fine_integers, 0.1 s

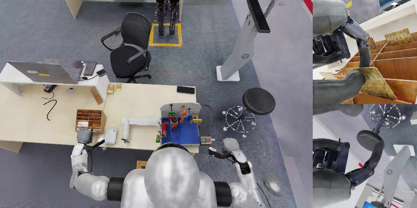R 302 -377 163, 12 -10 -99, 99 10 11, 44, tips 48 116 111, 43 171 116, 15 109 55, -1 115 59, -24 114 57. L 390 554 100, 63 9 -77, -77 6 -63, 0, tips 38 -125 78, 41 -126 120, 17 -105 64, 1 -110 63, -23 -110 63. Camera -19 39 1316, 47 3 -88, 4 -100 -1
30161,-37674,16286,20159,22080,132,4411,4799,11621,11098,4290,17129,11635,1535,10894,5477,-71,11535,5935,-2432,11385,5720,38973,55366,10002,-17640,18106,-5349,0,3764,-12452,7777,4130,-12574,12039,1685,-10517,6392,115,-10992,6322,-2254,-11010,6258

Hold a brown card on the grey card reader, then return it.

30166,-37683,16283,20139,22090,129,4695,4783,11676,11060,4289,17116,11637,1535,10894,5476,-71,11537,5921,-2432,11385,5720,39089,55276,9775,-17641,18106,-5387,0,3781,-12442,7844,4137,-12628,12071,1685,-10517,6391,115,-10992,6321,-2254,-11011,6258
